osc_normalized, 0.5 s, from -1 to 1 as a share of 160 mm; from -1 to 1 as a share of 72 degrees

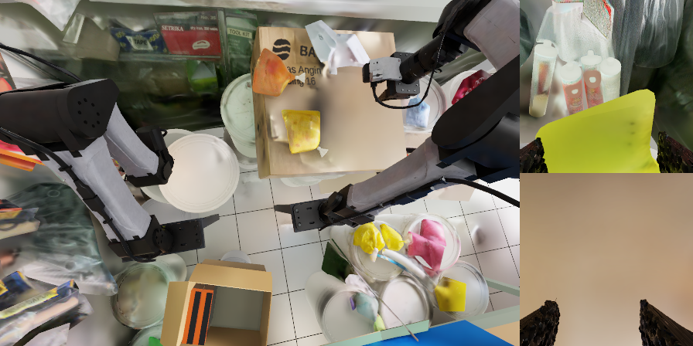R 319 -424 85, 11 4 -99, 99 -13 11, 53. L 277 359 -72, 37 80 -47, 91 -41 4, 66. Camera 57 1 564, 15 -10 -98, -15 -99 7

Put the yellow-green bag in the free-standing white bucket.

[-0.055, 0.095, -0.022, -0.007, -0.006, -0.014, -0.10, 0.056, -0.005, -0.276, -0.003, -0.045, 0.002, 0.43]
